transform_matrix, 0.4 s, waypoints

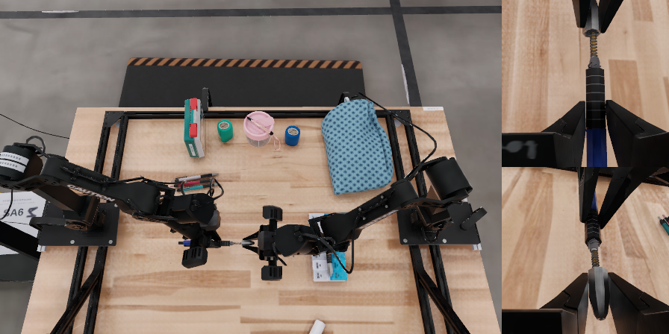R -76 24 101, 12 84 -52, 98 -3 18, 13. L -74 105 102, -20 -56 -80, -98 4 22, 13. Camera -305 5 1044, 43 1 -90, 0 -100 -1
right matrix: -0.136 0.983 0.123 -0.076 0.534 -0.032 0.845 0.024 0.834 0.180 -0.521 0.101; gripper: 0.013
left matrix: 0.092 -0.976 -0.199 -0.074 -0.825 0.038 -0.565 0.105 0.558 0.216 -0.801 0.102; gripper: 0.013

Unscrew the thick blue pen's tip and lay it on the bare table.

right matrix: -0.127 0.984 0.123 -0.077 0.533 -0.037 0.846 0.020 0.837 0.173 -0.520 0.102; gripper: 0.000
left matrix: 0.091 -0.977 -0.193 -0.074 -0.823 0.035 -0.567 0.108 0.561 0.211 -0.801 0.102; gripper: 0.000
